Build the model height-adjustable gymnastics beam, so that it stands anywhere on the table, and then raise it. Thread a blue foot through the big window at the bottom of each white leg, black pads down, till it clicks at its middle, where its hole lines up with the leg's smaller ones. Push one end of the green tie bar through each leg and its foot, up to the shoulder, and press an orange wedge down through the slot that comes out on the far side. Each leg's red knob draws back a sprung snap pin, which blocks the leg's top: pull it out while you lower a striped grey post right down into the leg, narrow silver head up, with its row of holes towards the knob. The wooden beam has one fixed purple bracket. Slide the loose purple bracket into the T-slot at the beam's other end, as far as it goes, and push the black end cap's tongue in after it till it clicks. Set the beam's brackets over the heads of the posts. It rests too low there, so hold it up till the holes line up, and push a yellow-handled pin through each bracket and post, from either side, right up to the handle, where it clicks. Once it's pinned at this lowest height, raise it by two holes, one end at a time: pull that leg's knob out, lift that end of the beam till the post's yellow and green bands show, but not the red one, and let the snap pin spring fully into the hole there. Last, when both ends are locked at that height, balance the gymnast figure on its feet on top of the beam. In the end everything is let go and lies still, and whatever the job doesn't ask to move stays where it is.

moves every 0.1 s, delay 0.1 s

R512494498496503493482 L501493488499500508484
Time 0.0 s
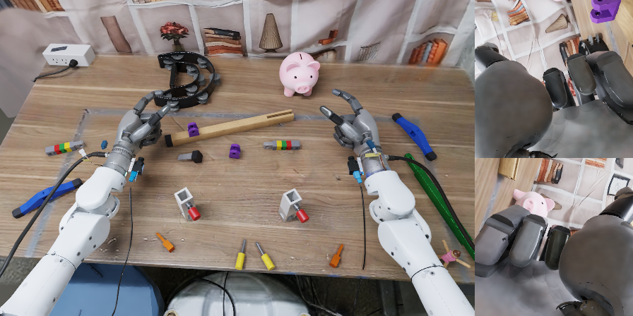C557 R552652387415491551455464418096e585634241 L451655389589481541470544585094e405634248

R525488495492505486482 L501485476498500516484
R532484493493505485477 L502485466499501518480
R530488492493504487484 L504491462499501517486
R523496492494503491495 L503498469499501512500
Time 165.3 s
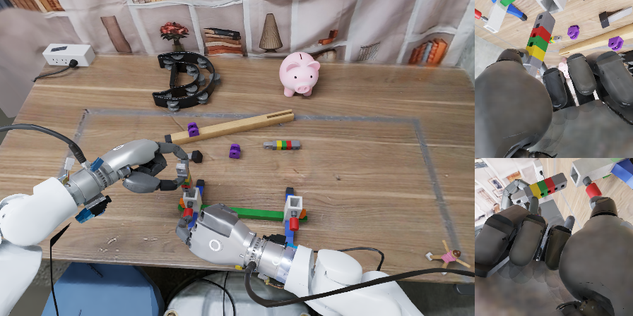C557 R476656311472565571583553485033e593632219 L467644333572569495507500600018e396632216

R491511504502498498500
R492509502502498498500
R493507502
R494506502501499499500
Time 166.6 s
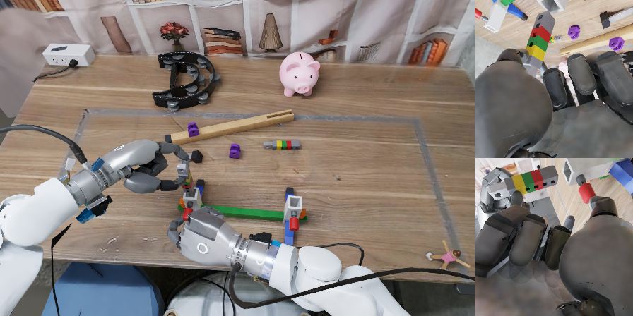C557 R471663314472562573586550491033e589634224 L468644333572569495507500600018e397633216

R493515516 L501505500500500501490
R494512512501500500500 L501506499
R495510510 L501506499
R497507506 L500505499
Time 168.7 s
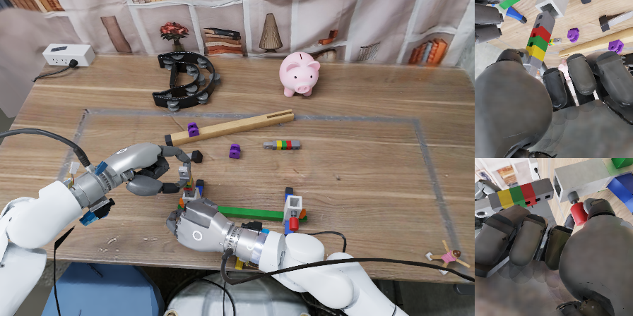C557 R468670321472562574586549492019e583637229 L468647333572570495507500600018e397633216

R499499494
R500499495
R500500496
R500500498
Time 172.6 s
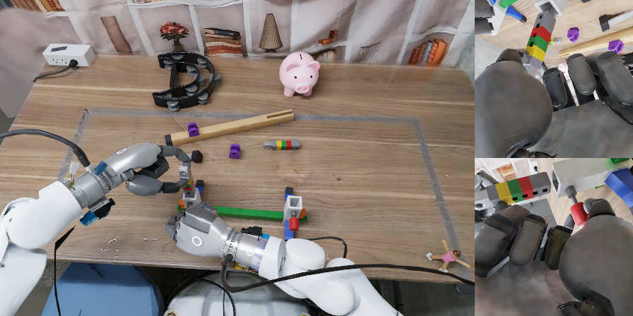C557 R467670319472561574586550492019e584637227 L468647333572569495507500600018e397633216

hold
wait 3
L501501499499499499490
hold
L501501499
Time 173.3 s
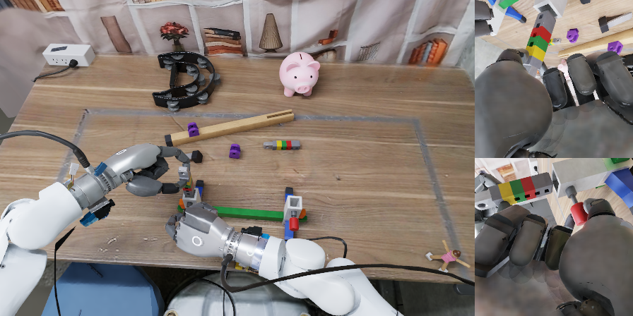C557 R467670319472561574586550492019e584637228 L468648333573569495506500600018e397633215

L501500499
L501503499
L501506499
L501508499
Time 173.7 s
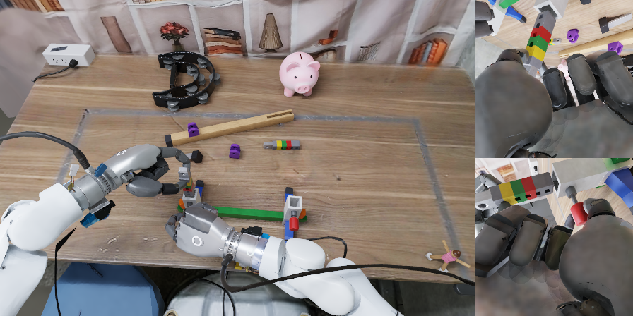C557 R467670319472561574586550492019e584637228 L468648333573569496506500600018e397633215

L501509499
L501509499
L501507499
L501505499
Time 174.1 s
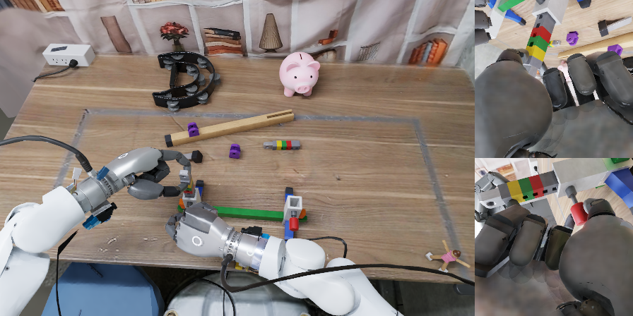C557 R467670319472561574586550492019e584637228 L468651332573568495506500600018e398633215

R500500499 L501504499
L501506499
L501507500
L501508500
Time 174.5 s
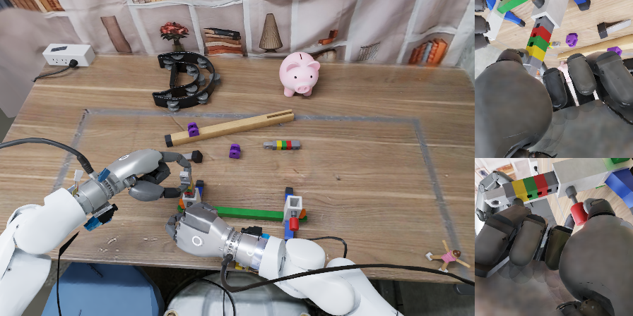C557 R467670319472561574586550492019e584637228 L468652332573568495506500600018e398633214

L501509499
L501508499
L501508499
L501508500
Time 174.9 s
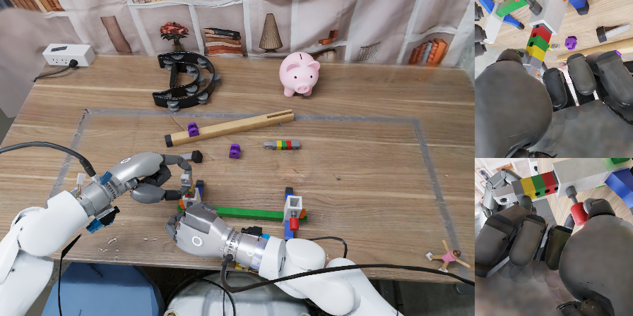C557 R467670319472561574586550492019e584637227 L468655332573569495506500600018e398633214

L501508500
L501508499
L501508499
L501508500
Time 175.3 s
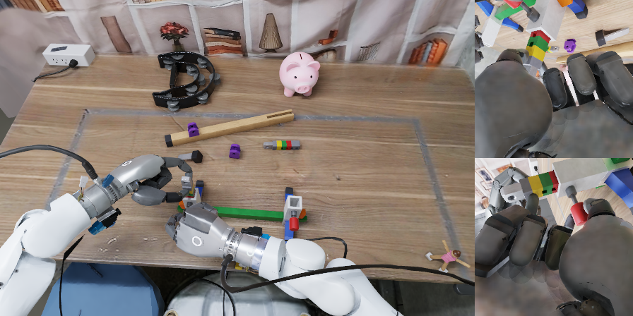C557 R467670319472561574586550492019e584637227 L468657332573568496506500600018e398634214

L501511499
L501512499
L500509499
L500508499
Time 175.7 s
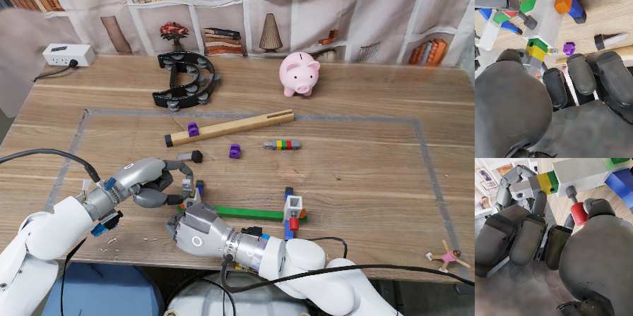C557 R467670319472561574586550492019e584637227 L468660332573568495506500600018e399634214

L501509500
L501510500
L501511499
L501508500
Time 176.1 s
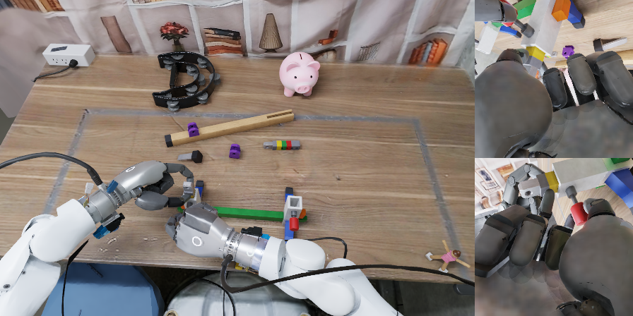C557 R467670319472561574586550492019e584637227 L468663332573568495506500600018e399634214

L500506500
L500503500
hold
hold
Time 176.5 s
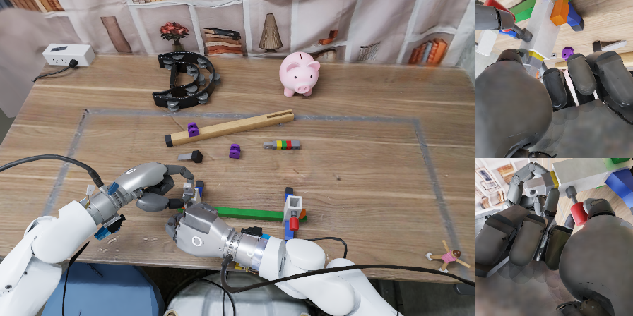C557 R467670319472561574586550492019e584637227 L468664332573568495506500600018e399634214

hold
L501501500499499500516
L501501500499499500516
L501501499500500500511
L501500498
hold
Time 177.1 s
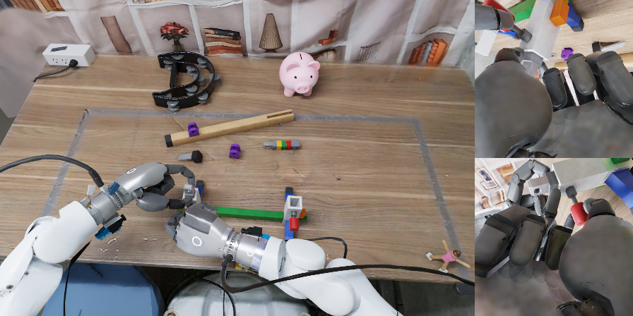C557 R467670319472561574586550492019e584637227 L468665332573568495506500600028e400634214

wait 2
L499498501
L498497501
L487488501
L476479501
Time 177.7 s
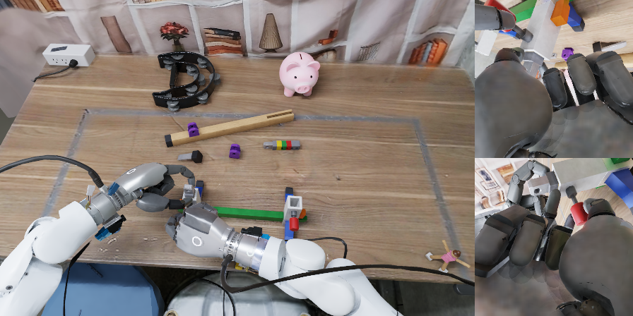C557 R467670319472561574586550492019e584637227 L468664332573568495506501600028e399634214

L478482502
L487490501
L495496500
L498498500
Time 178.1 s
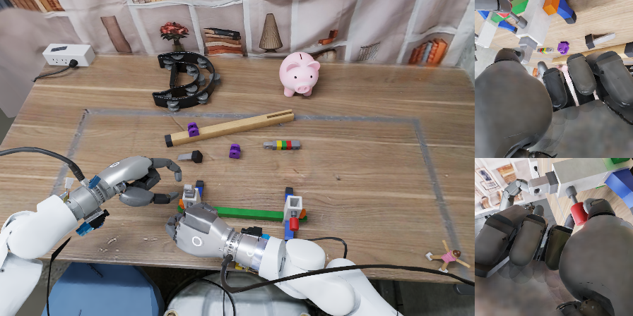C557 R467670319472561574586550492019e584637227 L461658333573568496505501600028e396632214

hold
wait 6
R500500504
R500500508
R500500507500500500517
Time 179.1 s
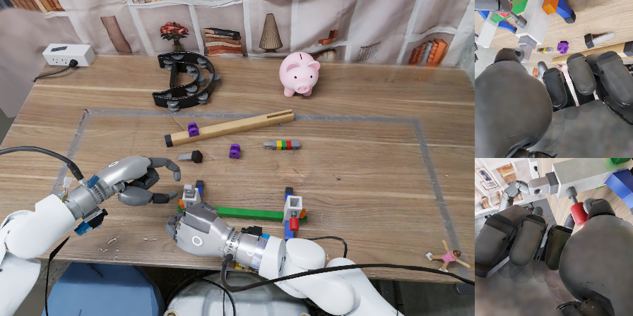C557 R467670320472561574586550492019e584637228 L461658333573568496506500600028e396632214

R500500503500500500517
R500500501500500500512
hold
hold
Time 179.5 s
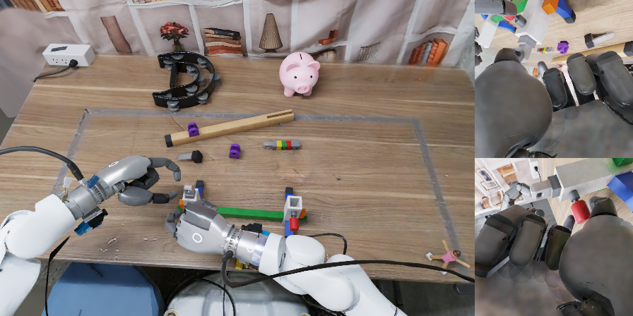C557 R467670321471561574586550492030e584637229 L461658333573568496506500600028e396632214

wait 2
R501500500
R502498499
R507487491
R513477483
R510480485
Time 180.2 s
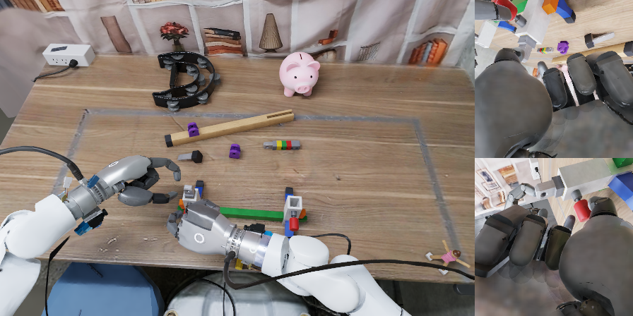C557 R469667319472562574586549491030e586636228 L461658333573568496506500600028e396632214

R505487491
R502495495
R501499497
hold
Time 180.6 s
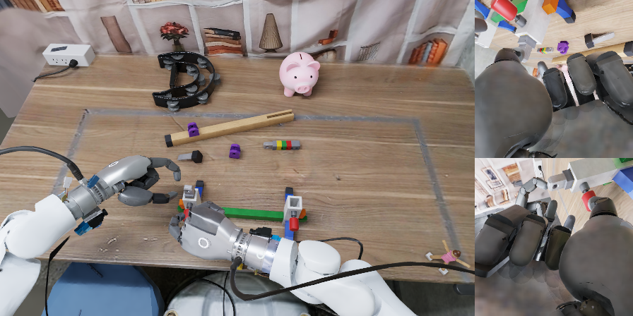C557 R471663316472561574586550492030e589634225 L461658333573568496506500600028e396632214

hold
hold
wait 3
R514496498498504502500
R528491495497507503500
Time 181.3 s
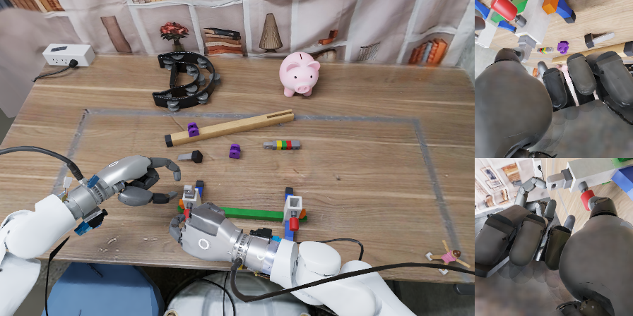C557 R472662315472562574586550491030e590633224 L461658333573568496506500600028e396632214

R535490494497509503500
R521492497498506503500
R521495505496508503500
R529495512493512504500
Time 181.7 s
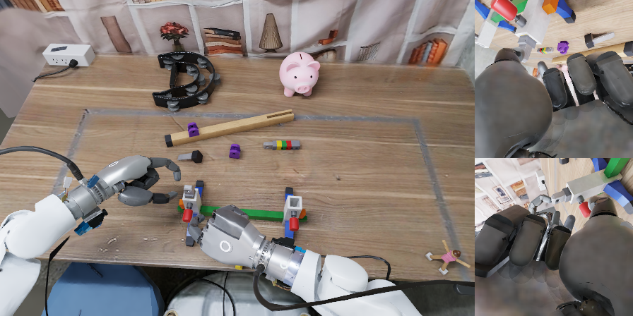C557 R483660313477564573582553480030e596629216 L461658333573568496506500600028e396632214

R526496511495510503500
R523498516495511503500
R525500522492514503500
R518499517494510502500
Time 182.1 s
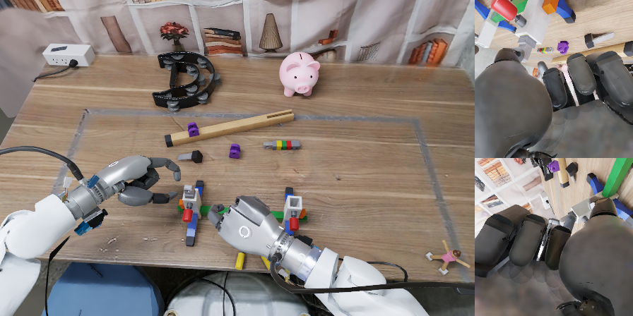C557 R493659319485570570574554461030e597627212 L461658333573568496506500600028e396632214

R517500519494510501500
R519502525491513502500
R514499521494509501500
R514501523494510500500
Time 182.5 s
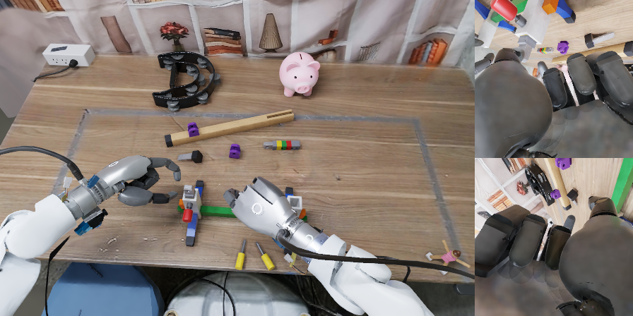C557 R501659326494577563566551444030e594630212 L461658333573568496506500600028e396632214

R516504528491513501500
R511501523494509501500
R511503524494509500500
R513506529490512499500
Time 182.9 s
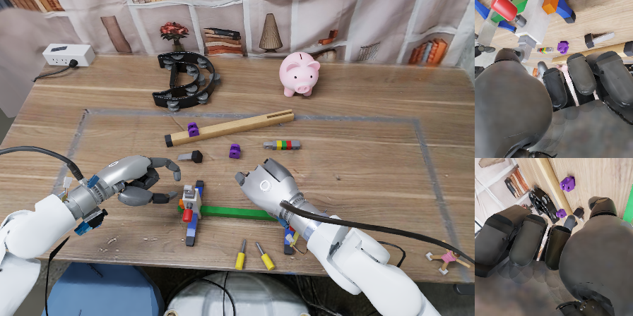C557 R507661335502583555556545430030e590633217 L461658333573568496506500600028e396632214

R509503523493509500500
R507502525494509500500
R510509529491512499500
R507504525494509499500
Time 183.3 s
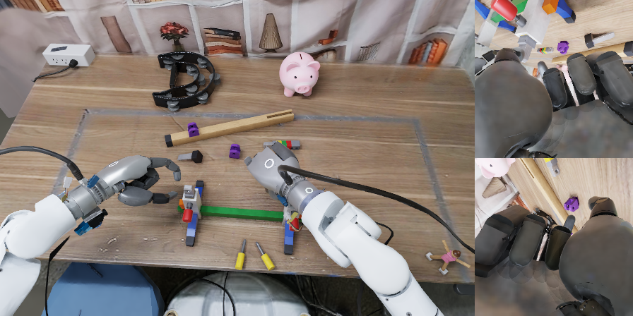C557 R512664344510590543544535417030e584637225 L461658333573568496506500600028e396632214

R506505525493509499500
R507510530491512499500
R505506527493509499500
R504508527493509499500
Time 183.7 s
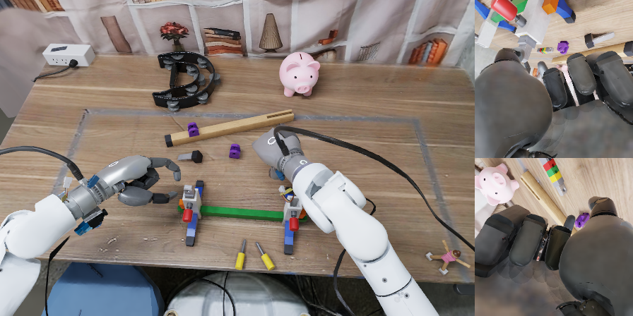C557 R516667355517594531532524408030e576639237 L461658333573568496506500600028e396632214

R506511532492511498500
R505509529493510498500
R504510528494509499500
R503514530493510499500
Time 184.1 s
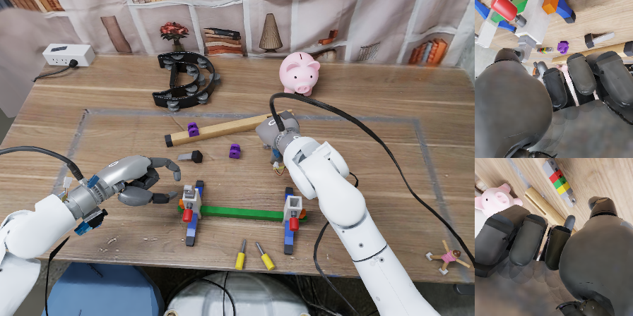C557 R518671365522596518519514403030e568638249 L461658333573568496506500600028e396632214

R503514530493509498500
R502509520495506499500
R501508516497504499500
R500509515497504499500
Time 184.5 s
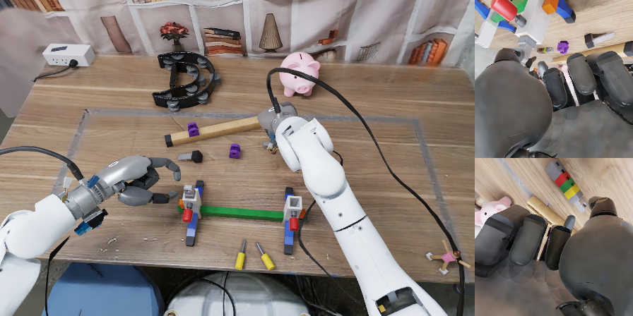C557 R520675375525597508508506400030e562635259 L461658333573568496506500600028e396632214

R499508514498503499500
R499506512498503500500
R499505510
R499503509499502500500
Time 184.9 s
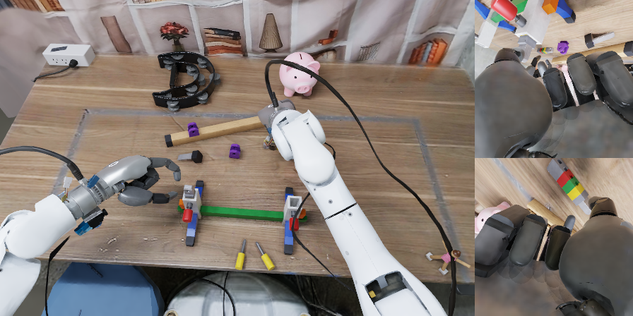C557 R521679379525597503503503400030e558633264 L461658333573568496506500600028e396632214

R499503508
R499503507499502499500
R499503507
R498502506
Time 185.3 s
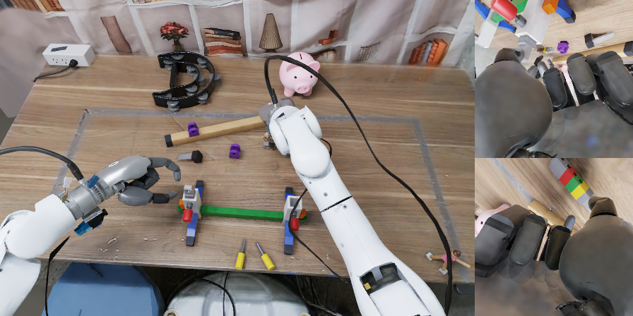C557 R521680382526597501500501400030e556631266 L461658333573568496506500600028e396632214

R499501504
R499500502
R498499501
R498499501
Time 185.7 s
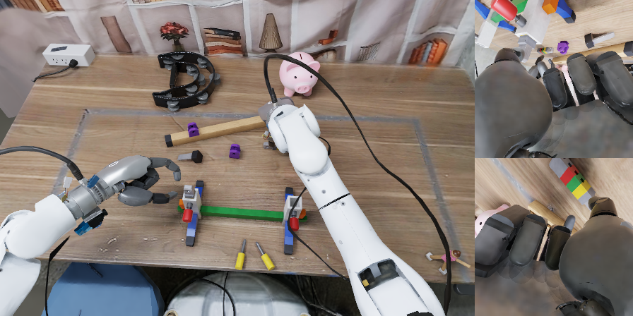C557 R521681383526596501500501400030e556631267 L461658333573568496506500600028e396632214

R498499501
R498499501
hold
hold
hold
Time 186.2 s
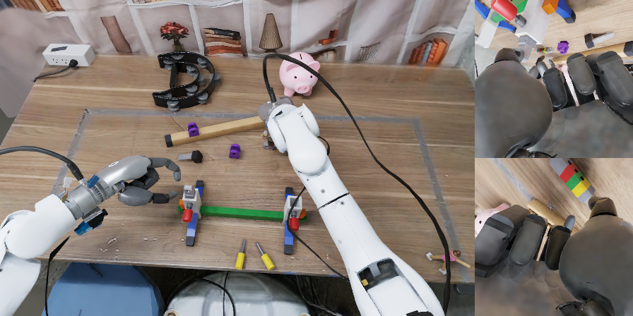C557 R521681383526597501500501400030e556631268 L461658333573568496506500600028e396632214

hold
R503514501499501500500
R507527501
R509529498
R507525497
R505516497
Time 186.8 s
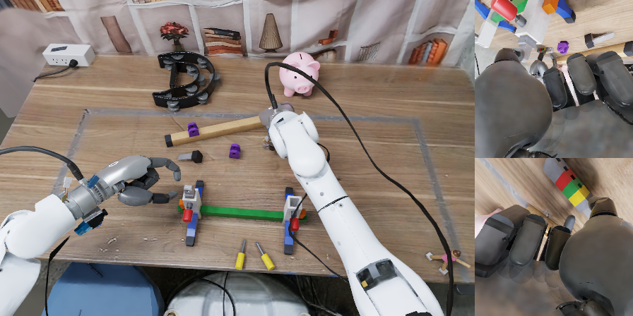C557 R522688384526597501500501400030e555631267 L461658333573568496506500600028e396632214

R504510497
R502506498499500500491
R502505498498500500491
R501503498499500500474
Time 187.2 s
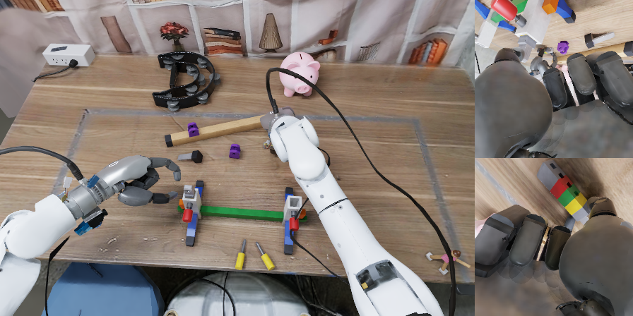C557 R523691384526597500499500400026e555631267 L461658333573568496506500600028e396632214

R501501499500500500478
R501501499500500500485
R501501499500500500485
R501501499500500500485
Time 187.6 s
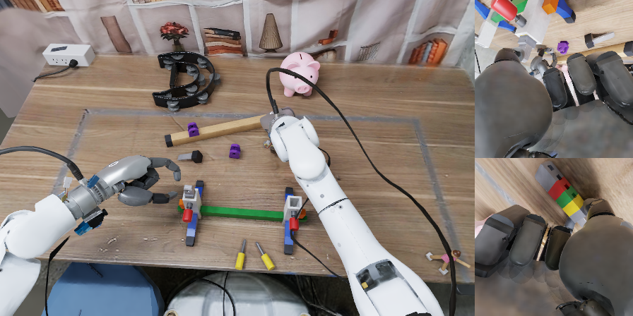C557 R523692384526597500500500400018e555631267 L461658333573568496506500600028e396632214

R501499499
R501497500
R501482500
R500467501
R499467504
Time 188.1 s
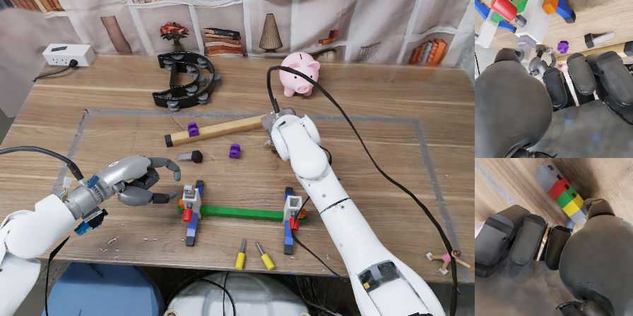C557 R524689382526596498499498400018e556631267 L461658333573568496506500600028e396632214

R498476505
R500489502
R500495502
R501497502
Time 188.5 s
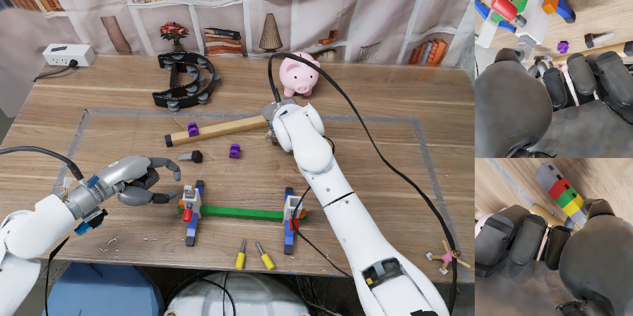C557 R523681383526597499500499400018e557630268 L461658333573568496506500600028e396632214

R500497502
R500497502
R500497502
hold
hold
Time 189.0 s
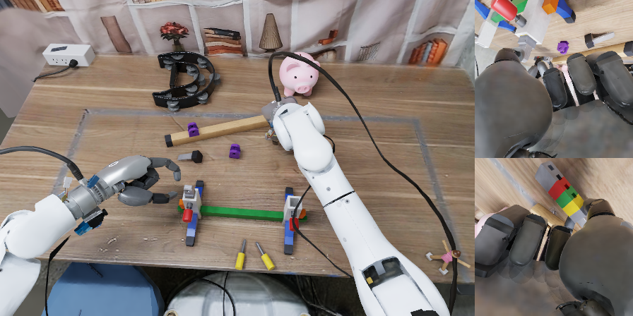C557 R523681384526597499500500400018e558630268 L461658333573568496506500600028e396632214

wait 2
R501486495497498506490 L501495498504503504500
R501472490495497512490 L501490497509506508500
R506470496497498510490 L500489498509506507500
R505472493497498511490 L502490497508506507500
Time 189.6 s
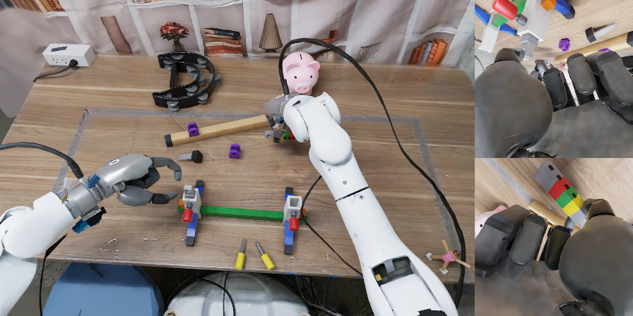C557 R523674381516599495503495400018e561629268 L461656331568573497511494599028e394631214

R504469487496498513490 L504489496510507509500
R506473491498499511490 L504489497509506507500
R506475488498499512490 L506490496508505507500
R504474482497498514490 L509491494510506509500
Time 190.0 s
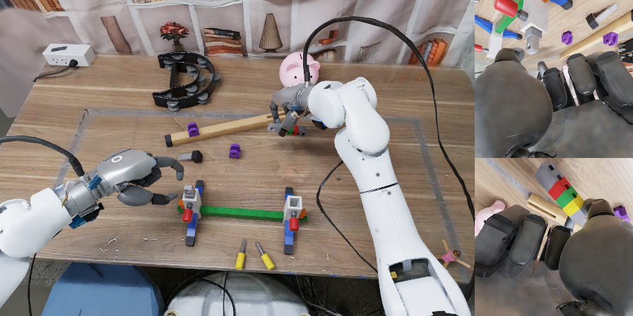C557 R523663376498600491508491401018e565629267 L463652330560580501521483596028e392629215

R507477487498500511490e520499493 L509491494509506507500
R507478485499500512490e522500490 L510493493508506507500
R505477479498500514490 L512494491509507509500
R504482482498500511490 L512494492508506507500
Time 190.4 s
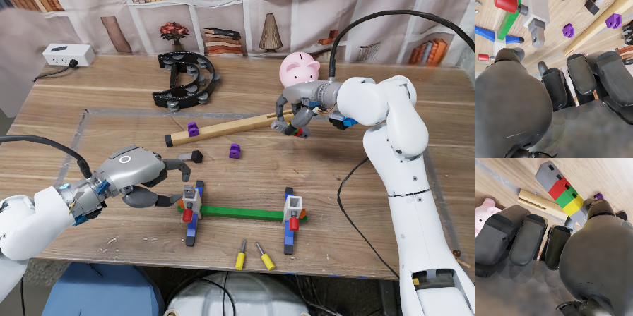C557 R524653369479597488512490401018e572629264 L466649327550586507532474591028e390627216

R506482482499501512490e519503483 L515495491508506507505
R505479477499501515490e524504477 L518495489510508509505
R507487482499502510490 L516495490508507506500
R504487480500502512490 L517496490508506507500
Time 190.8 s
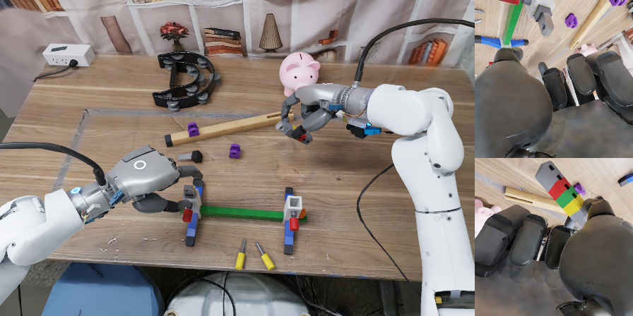C557 R525644361461591487513491401018e578631256 L472647324541590515544467584032e389626216

R504482474500502517490e516507468 L521497489511508510500
R506489481500502511490e520501475 L519496490507506506500
R508494481500503510490 L520497489508506506500
R502489472500503517490 L524499488511508510500
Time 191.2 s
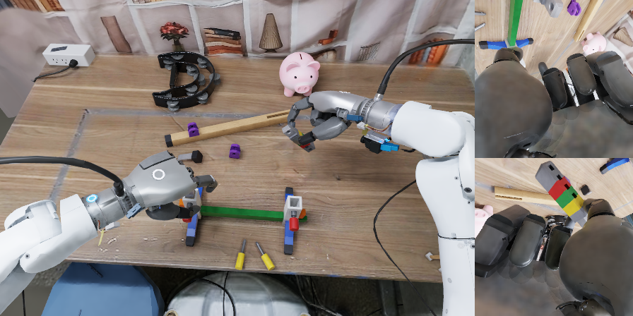C557 R526638353445582489512495401018e582634246 L478647320532592523554462575032e389626217

R506493469500505519490e502512452 L531498484512511510500
R508495470500506518490e500510449 L532499485513511511500
R507502470500506517490 L533500484513510511500
R505504471500506519490 L534500483512510510500
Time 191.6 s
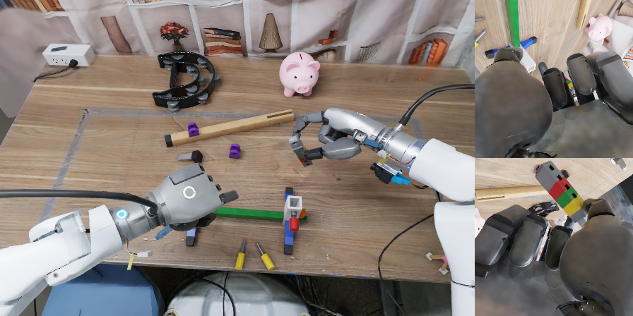C557 R526633341424565494508499400018e581638229 L488647315521591537569460560032e389627219

R506511473500506519490 L534502484512510510500
R506515476500507518490 L533504485512511511500
R505522479499508518490 L534505485512511511500
R504526481498508518490 L533505487512510511500
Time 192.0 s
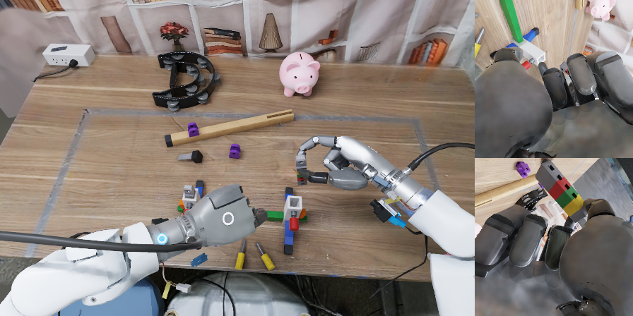C557 R527636331409542502499503400018e571642212 L500649310512585551583463542032e392630224

R503524486498506513490 L533506487511511511500
R502519491498504508490 L532507488512511511500
R501509496499501504490 L530508491513510510500
R500505498 L530509490512511510500
